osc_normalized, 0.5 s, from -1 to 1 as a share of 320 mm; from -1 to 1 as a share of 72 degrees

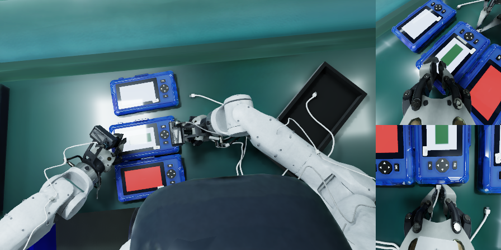R 331 15 18, -4 64 -76, 100 6 -1, 10. L 328 205 47, 62 -55 -56, -66 -75 -1, 0. Camera 190 13 1036, 17 -2 -99, -10 -100 0

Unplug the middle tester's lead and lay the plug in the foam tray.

[0.003, -0.062, 0.019, 0.001, 0.001, 0.001, 1.00, 0.001, 0.000, 0.019, 0.000, 0.000, 0.000, 1.00]
